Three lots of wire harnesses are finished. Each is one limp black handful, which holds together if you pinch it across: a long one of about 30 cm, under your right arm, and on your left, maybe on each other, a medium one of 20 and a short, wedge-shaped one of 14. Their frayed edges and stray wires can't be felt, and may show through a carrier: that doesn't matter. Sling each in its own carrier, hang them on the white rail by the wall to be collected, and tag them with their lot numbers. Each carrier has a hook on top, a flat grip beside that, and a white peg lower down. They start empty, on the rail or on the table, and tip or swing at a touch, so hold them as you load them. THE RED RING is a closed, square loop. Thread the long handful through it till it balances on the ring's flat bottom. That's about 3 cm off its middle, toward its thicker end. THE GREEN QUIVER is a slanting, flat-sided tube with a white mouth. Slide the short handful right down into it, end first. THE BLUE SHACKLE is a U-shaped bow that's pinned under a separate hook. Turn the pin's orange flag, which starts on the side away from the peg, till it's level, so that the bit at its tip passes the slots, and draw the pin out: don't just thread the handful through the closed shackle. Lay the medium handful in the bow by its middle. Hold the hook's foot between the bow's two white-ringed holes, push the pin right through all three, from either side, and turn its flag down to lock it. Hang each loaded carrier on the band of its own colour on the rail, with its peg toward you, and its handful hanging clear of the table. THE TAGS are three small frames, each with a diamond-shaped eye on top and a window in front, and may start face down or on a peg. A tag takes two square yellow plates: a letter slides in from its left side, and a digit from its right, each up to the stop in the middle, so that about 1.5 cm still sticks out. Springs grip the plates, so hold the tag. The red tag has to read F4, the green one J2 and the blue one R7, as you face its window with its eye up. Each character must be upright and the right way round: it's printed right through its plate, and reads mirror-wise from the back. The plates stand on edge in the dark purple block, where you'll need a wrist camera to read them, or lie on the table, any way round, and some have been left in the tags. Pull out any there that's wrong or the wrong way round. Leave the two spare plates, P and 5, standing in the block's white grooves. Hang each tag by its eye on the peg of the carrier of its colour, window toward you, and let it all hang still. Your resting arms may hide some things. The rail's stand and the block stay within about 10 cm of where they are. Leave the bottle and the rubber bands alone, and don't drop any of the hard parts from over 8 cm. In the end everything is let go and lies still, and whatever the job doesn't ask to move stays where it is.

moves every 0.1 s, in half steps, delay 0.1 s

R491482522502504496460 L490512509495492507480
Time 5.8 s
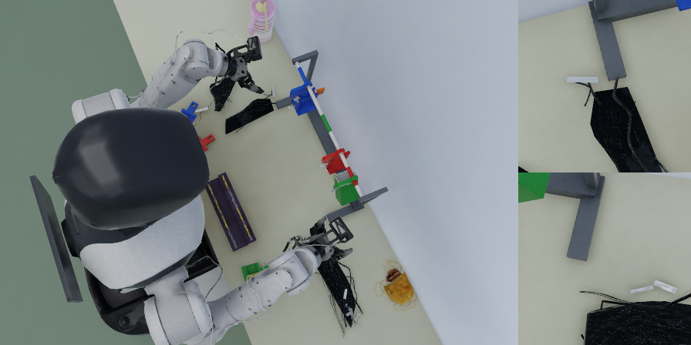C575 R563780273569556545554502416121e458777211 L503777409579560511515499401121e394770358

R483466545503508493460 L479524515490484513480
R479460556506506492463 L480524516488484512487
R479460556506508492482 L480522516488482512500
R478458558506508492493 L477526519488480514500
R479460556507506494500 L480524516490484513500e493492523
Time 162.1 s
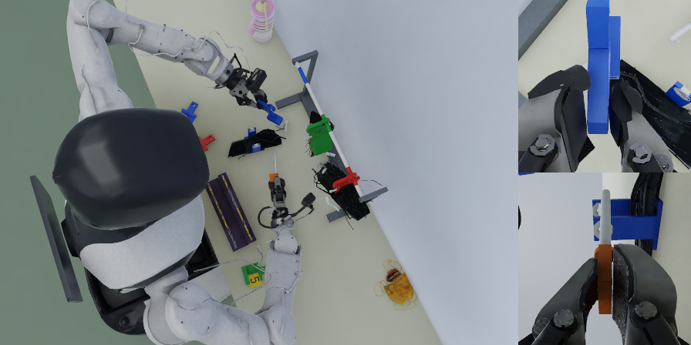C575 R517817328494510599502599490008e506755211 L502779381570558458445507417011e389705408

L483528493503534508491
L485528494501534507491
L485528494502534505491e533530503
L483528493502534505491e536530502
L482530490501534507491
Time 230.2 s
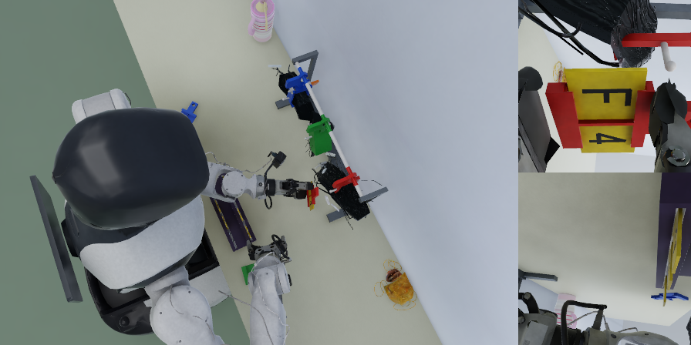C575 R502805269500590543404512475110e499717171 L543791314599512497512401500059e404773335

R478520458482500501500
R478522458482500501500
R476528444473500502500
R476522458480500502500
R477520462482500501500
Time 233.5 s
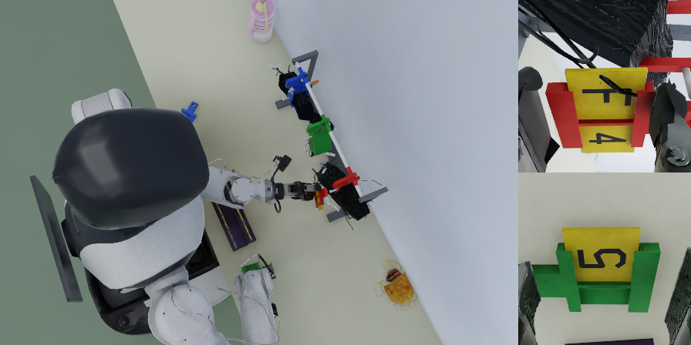C575 R491828238499600499403498474082e501722174 L550795315599513505512401502059e412773330

R500506500 L518498503
R500502500500500500460 L516498502
R500502500500500500460 L516498502
R502500501500500500460 L516498502e519500517
R502500501500500500460 L516496502e520500519
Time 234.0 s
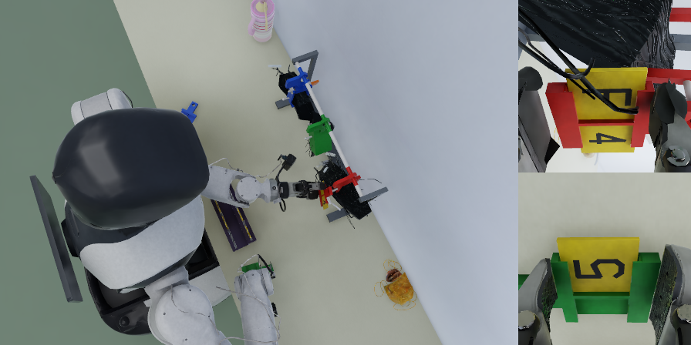C575 R491829238498600498404498474061e502723175 L554795315599513505513401502059e416773330

R503500499500500500460 L516498504
R503500499500500500460 L516500504
L509500504
L509498504
L511502505
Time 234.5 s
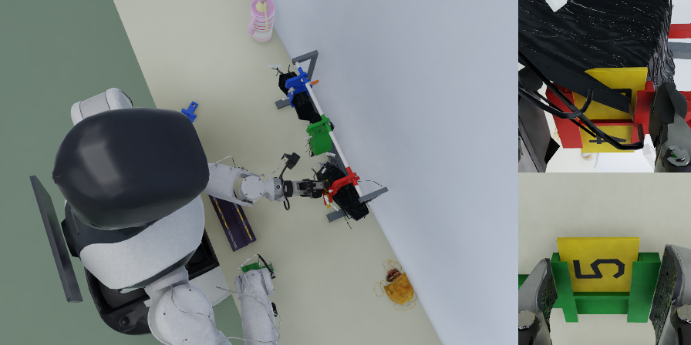C575 R491829238498600499404498473061e502723175 L557795317599513505512401502059e419772332

L509502504
L504500500
Le506500511
Le504500510
hold
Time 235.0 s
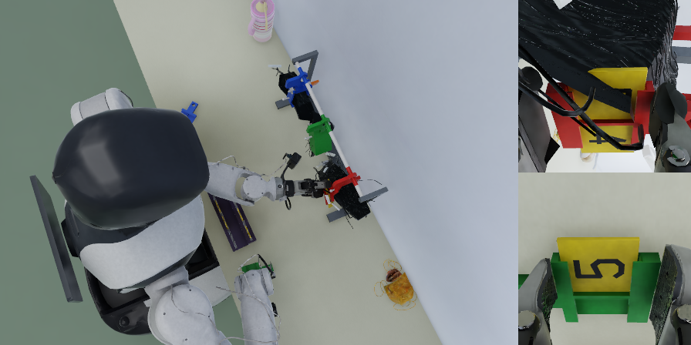C575 R491829238498600499404498473061e502723175 L558796317599513505513401502059e421772333

hold
hold
hold
hold
R504472502 L500500500500498500524
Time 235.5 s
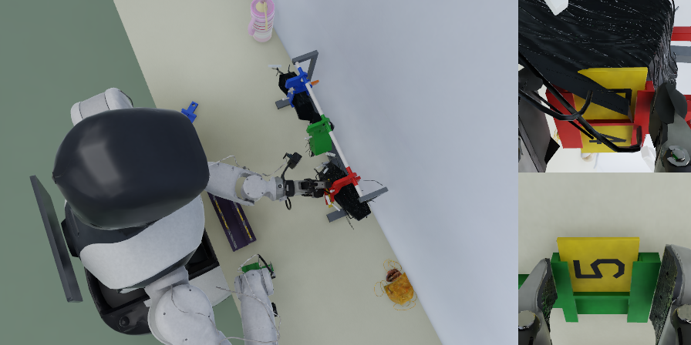C575 R491829238498600499404498473061e502722174 L558796317599512505512401502059e421772334

R505442504 L499502502500498500524
R519434527511500494490 L500502500500500500520
R534442542519500491490 L500502500500500500505
R534454538518500492490 L500502500
R537458541519500491490 L487502499
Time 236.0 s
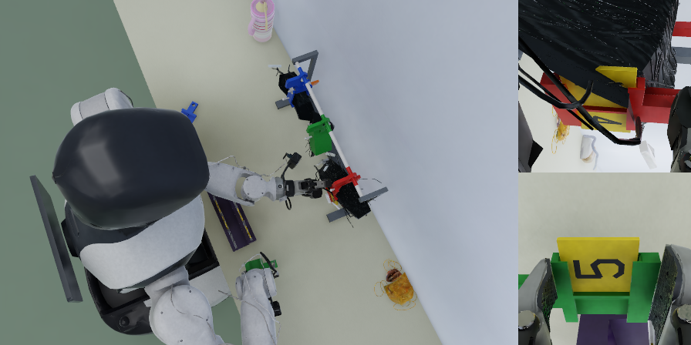C575 R495818242501600505404503474061e498718171 L558796317599512505512401502082e420772334

R539458547522500490490 L475500498e478504512
R541456552522500488490 L468502500e470506514
R529470534514500493490 L478502500
R529468534514500493490 L479500498
R536462543519500491490 L472500499
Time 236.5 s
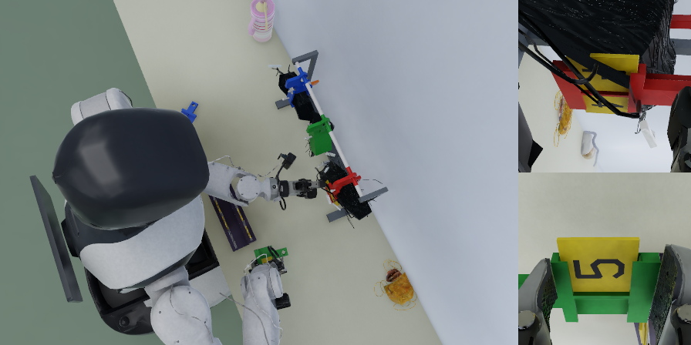C575 R503810252508597521404514475061e496716169 L553796317599512505512401502082e416773336

R542456550522500488490 L468502500501502503500
R528470531515500491490 L478502500
R511486511499460482490 L477496497506506502500
R503494503488422471490 L469494496510512502500
R502496501485412468490 L468494498517518505500
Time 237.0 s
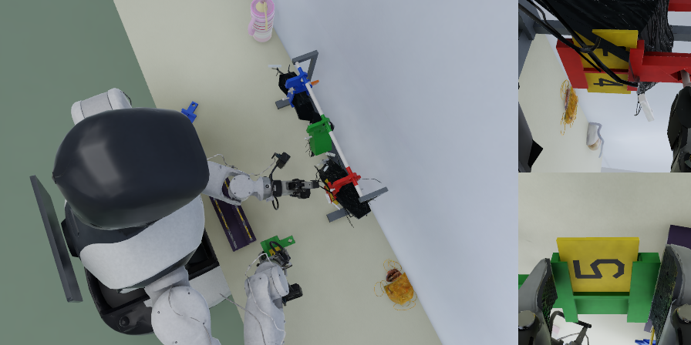C575 R510804259515594532414528457061e495715168 L547795316599513502513401499082e410773338

R502498501485410468490 L473492497521524507500
R500500500486410466490 L477486499524526506460
R500498500486412466490 L478486500526528506460
R498498499483412467490 L479484498526528506461
R499498502483410467490 L480484500526528506480
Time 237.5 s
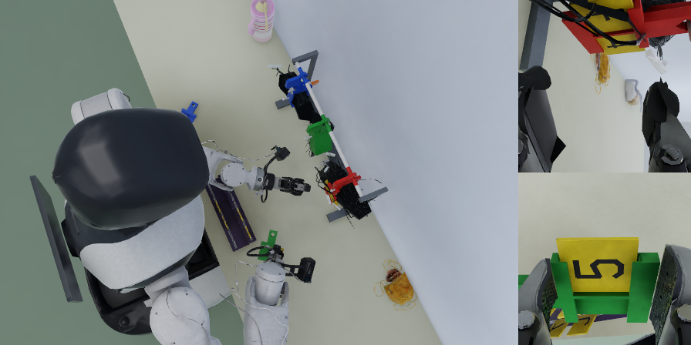C575 R514804257517593532486535407061e496714168 L540794315596522483517405476045e405772352

R499498502484406465490 L480484500524528506492
R500498500483402463490 L480484500524528506500e501484550
R499498497481398462490 L481484499526528506500e506482548
R500498496479396461490 L482484501526526506500
R502498496479398461490 L482484501526528504500
